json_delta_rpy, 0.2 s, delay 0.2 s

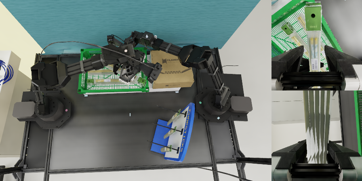R 127 82 233, -85 52 -13, 10 -8 -99, 27. L 93 2 258, 0 1 -100, -86 52 1, 38. Camera -251 1 1032, 33 -1 -95, -4 -100 0

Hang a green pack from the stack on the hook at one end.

{"right": {"grip": 0.43}, "left": {"position": {"x": -0.8, "y": -0.6, "z": 2.0}, "grip": 0.70}}
